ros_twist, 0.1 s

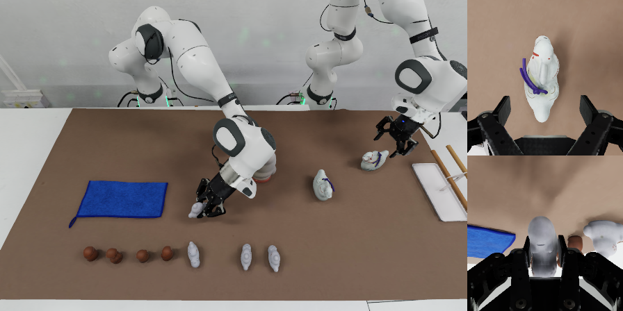R 664 -137 68, 29 -61 -74, 90 44 -1, 35. L 429 546 100, 6 -20 -98, -94 -35 1, 85. Camera 1036 -40 875, -59 2 -80, 1 100 2

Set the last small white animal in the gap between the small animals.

right_twist: {linear: {x: 0.077, y: 0.095, z: -0.007}, angular: {x: 0.03, y: 0.01, z: 0.74}}
right_gripper: {position: 0.000}
left_twist: {linear: {x: 0.000, y: 0.000, z: 0.000}, angular: {x: 0.00, y: 0.00, z: 0.00}}
left_gripper: {position: 0.085}
